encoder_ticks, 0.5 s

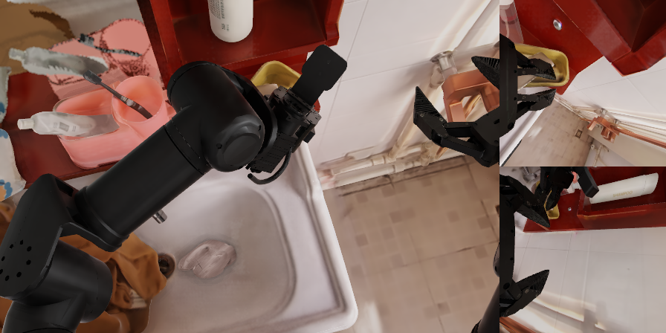R joints -3 -9 -30 -148 7 70 52, 483 -344 177, 94 23 -26, 25 -97 4, 95. L joints -77 4 -69 -78 90 68 40, 529 -159 43, 48 -35 -80, -76 -63 -18, 24. Camera 166 17 902, 30 -8 -95, -24 -97 0
2013,1945,1707,362,2131,2846,2636,95,1175,2090,1264,1160,3075,2825,2506,24

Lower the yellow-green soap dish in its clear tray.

2013,1945,1707,362,2131,2846,2636,95,1148,2088,1210,1181,3088,2783,2479,8
